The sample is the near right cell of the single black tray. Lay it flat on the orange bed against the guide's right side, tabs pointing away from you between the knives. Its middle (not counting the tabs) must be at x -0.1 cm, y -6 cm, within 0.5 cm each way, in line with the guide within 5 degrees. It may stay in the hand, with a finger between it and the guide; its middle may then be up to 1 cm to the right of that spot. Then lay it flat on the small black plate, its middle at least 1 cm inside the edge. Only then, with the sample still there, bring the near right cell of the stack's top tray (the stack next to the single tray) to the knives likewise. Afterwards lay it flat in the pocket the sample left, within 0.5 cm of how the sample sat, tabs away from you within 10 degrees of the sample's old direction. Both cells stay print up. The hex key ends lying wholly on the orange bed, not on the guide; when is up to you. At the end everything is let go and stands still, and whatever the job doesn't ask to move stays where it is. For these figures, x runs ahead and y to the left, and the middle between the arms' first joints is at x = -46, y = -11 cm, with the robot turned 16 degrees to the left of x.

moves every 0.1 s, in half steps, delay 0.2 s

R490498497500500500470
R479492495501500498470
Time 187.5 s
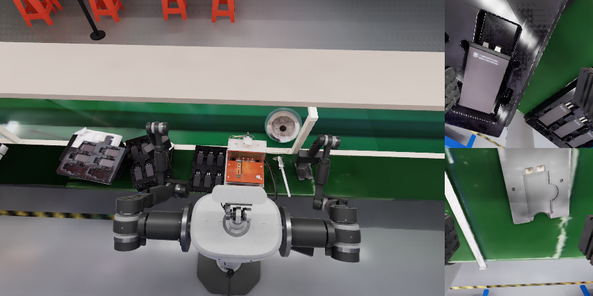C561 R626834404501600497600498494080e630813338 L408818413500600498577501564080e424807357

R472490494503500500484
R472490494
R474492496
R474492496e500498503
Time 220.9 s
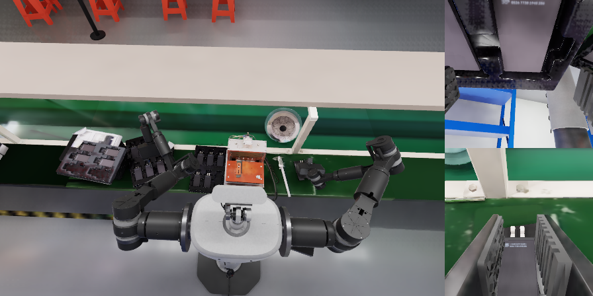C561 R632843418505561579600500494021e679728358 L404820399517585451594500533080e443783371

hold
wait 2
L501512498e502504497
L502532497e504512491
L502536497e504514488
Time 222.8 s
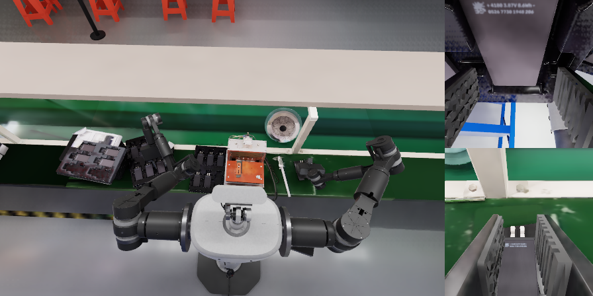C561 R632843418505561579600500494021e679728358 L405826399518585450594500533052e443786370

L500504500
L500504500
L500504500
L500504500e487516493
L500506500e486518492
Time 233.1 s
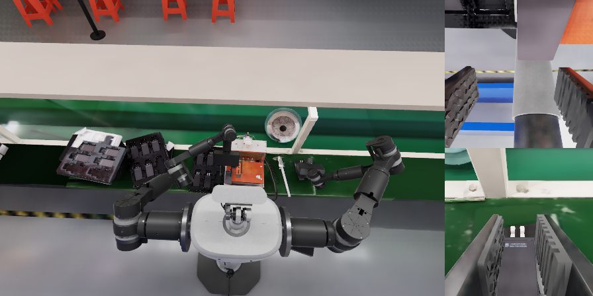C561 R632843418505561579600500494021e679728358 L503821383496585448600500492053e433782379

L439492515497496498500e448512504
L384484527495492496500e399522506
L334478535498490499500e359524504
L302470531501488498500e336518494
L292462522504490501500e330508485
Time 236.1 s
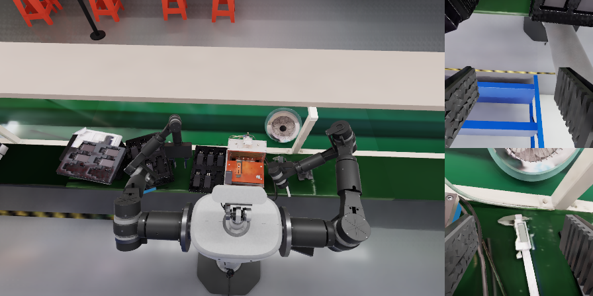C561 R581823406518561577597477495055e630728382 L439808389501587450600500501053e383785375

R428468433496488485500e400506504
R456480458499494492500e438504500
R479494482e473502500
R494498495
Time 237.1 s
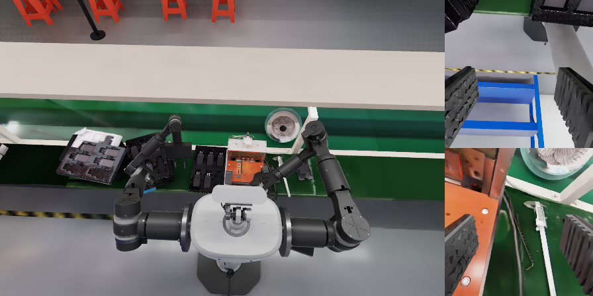C561 R564817391520562576594466504055e606732384 L439808389501587450600500501053e383785375

R369534486501490523500e468608486
R351534481500492527500e459630475
R349530477502498528500e452644460
R359526477500504527500e448650445
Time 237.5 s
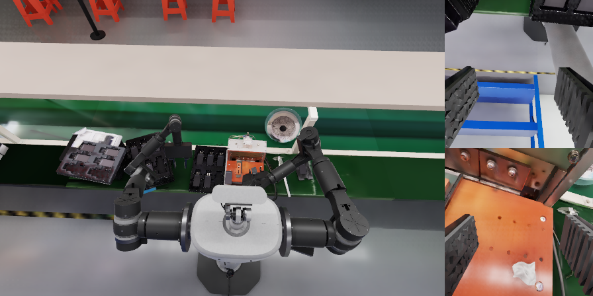C561 R539821391505562579598480510055e601750381 L439808389501587450600500501053e383785375

R379524476498510523500e449646431
R405522481497516518500e450632422
R433524481495518514500e453614419
R457524484496518509500e462592426
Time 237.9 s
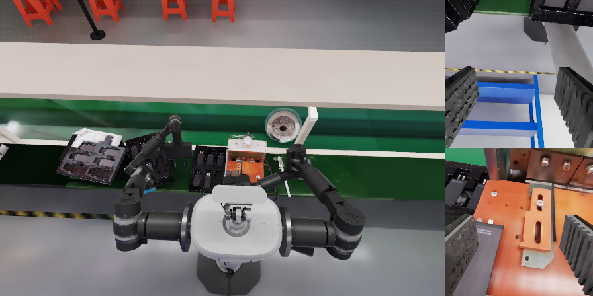C561 R514824389500560580600496503055e592776369 L439808389501587450600500501053e383785375

R475522487495514504500e470566439
R485516489496508502500e481538461
R495508494e492516484
R500502497
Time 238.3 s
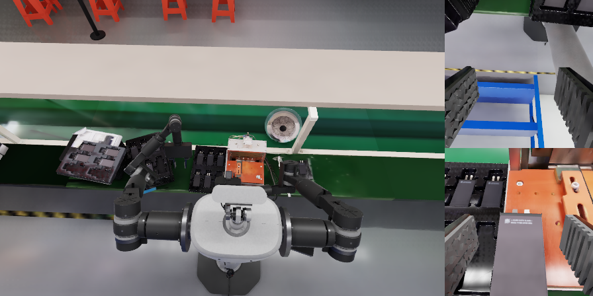C561 R508827387505561579600500493055e585791358 L439808389501587450600500501053e383785375

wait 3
R502506501e500502497
R502518504500502500500e504506495
R504520505e504506495
R503512502e502504497
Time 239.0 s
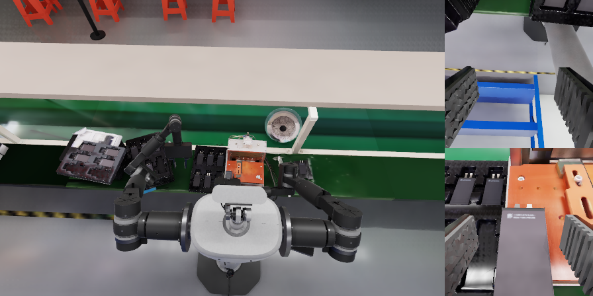C561 R507829387505562579600501493055e585793356 L439808389501587450600500501053e383785375

R503504500
hold
hold
hold
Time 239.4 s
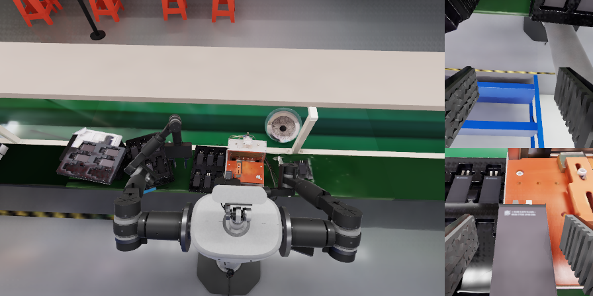C561 R508830387506562579600501492055e585794356 L439808389501587450600500501053e383785375

hold
R500502500
R503502500
R503502500
R500504500e502514487
R500506500e503518485
R502508497
R501506498
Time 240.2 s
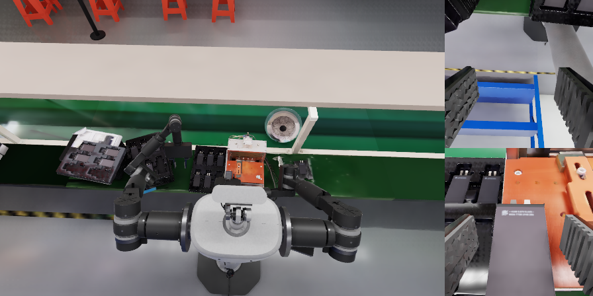C561 R508831387506561579600500492055e586795355 L439808389501587450600500501053e383785375

R500504500
R500504500
R500504500e502514487
R500504500e502516484
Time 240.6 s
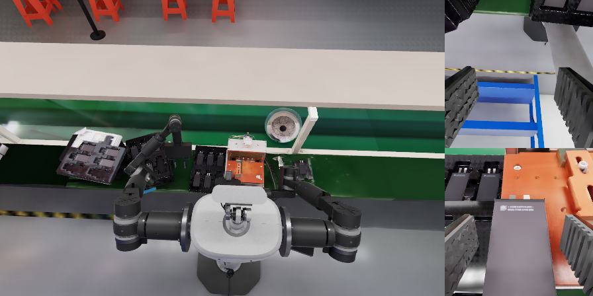C561 R508832387506562579600500492055e586796353 L439808389501587450600500501053e383785375

R501508498
R500506500
R500500500
R500500500
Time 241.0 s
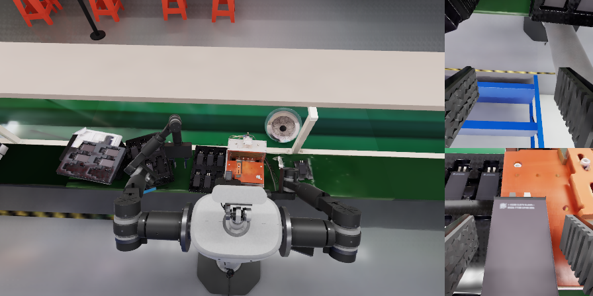C561 R508833387506561579600500492055e586798352 L439808389501587450600500501053e383785375

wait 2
R500500500500500500473
R500500500500500500473
R500500500500500500487
R500500500500500500487
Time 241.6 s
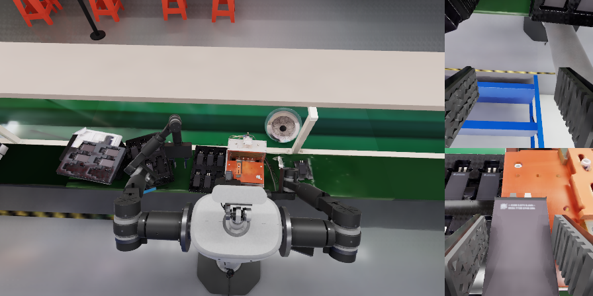C561 R508833387506561579600500492041e586798352 L439808389501587450600500501053e383785375

R500500500500500500487
hold
R500488500
R500474500
R500456500
R499444502
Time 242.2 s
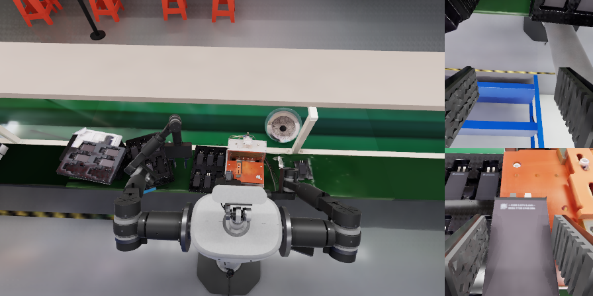C561 R509831387507562578600500492041e586797352 L439808389501587450600500501053e383785375

R496462502
R497486500
Re500506493
hold
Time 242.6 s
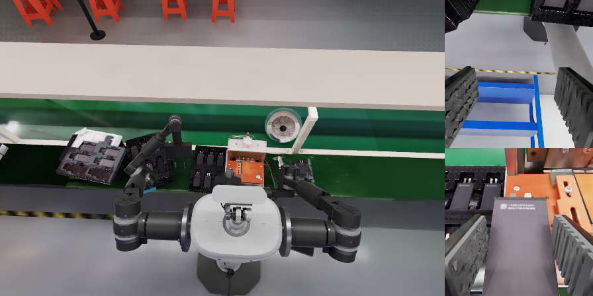C561 R509824387506562578600500492041e585795354 L439808389501587450600500501053e383785375

hold
hold
hold
R531506518503498500490e536490521
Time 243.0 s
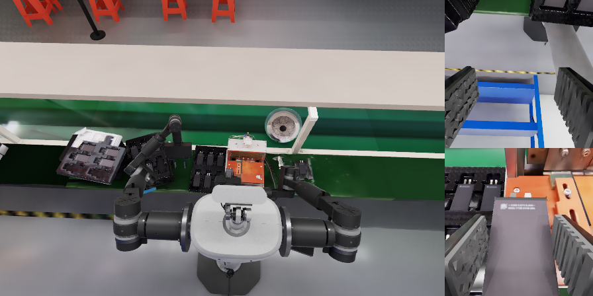C561 R509824388506562579600500492041e590793356 L439808389501587450600500501053e383785375

R605516549504496501490e617454570
R676516571506498499490e680414599
R668504565505500496490e660412576
R589496537504500495490e580454533
R525496513
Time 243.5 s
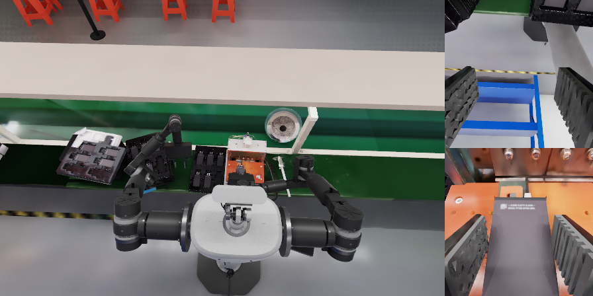C561 R535827397504561579600501494041e607786366 L439808389501587450600500501053e383785375

hold
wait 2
R498512506e497506498
R494534518500504500490e496512492
R498540520e496514492
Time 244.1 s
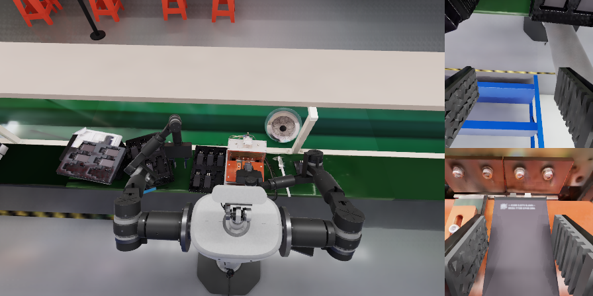C561 R537827399504560580600501495041e615782369 L439808389501587450600500501053e383785375

R499522509e499508494
R502506501
hold
hold
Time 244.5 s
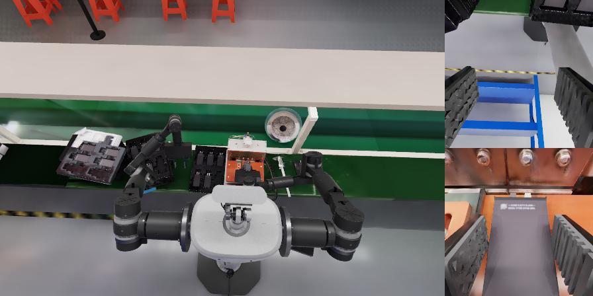C561 R537832402506560580600500492041e615783368 L439808389501587450600500501053e383785375

hold
R499500502
R499500504
R500502503
R502502504500498500490
R501502506e502484511
R501500506e499482512
R501498506
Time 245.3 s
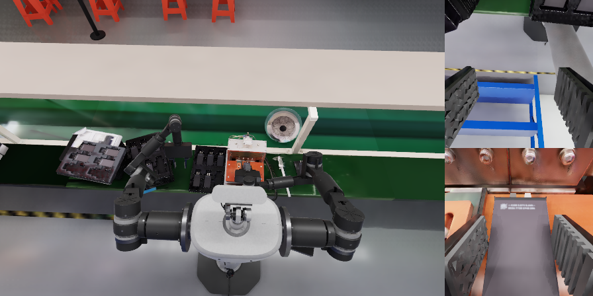C561 R536833402505560580600501494042e615783368 L439808389501587450600500501053e383785375

R499498504
R501500506
R501500506
R501500506
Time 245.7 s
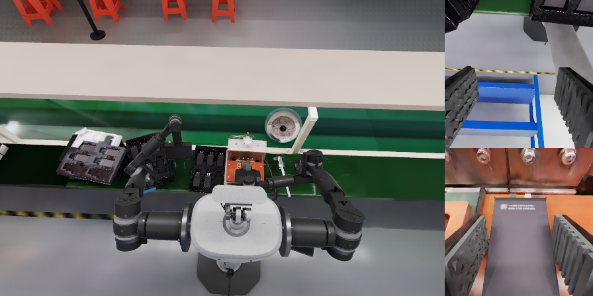C561 R536833403505560580600501494042e615781370 L439808389501587450600500501053e383785375

R499500504e496484509
R500502503e495484511
R499502504
R500502503
